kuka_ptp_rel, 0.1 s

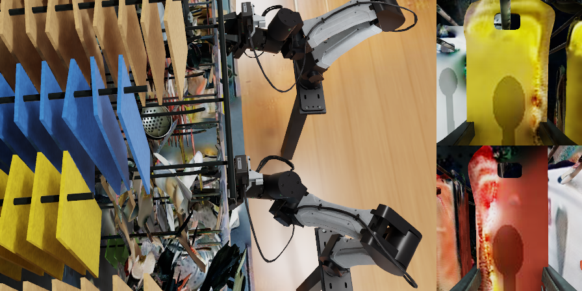R joints 12 46 20 48 11 -4, 304 -251 772, 93 0 37, 0 -100 -1, 43. L joints -35 71 34 64 -32 15, 347 147 784, 93 -1 37, 0 -100 -1, 43. Camera 327 534 1895, -2 -39 -92, -100 6 0

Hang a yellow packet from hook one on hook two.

R: GRIP(0.0)
L: PTP_REL {A1 0.27, A2 0.49, A3 0.24, A4 0.21, A5 0.31, A6 -0.17}
L: GRIP(0.0)
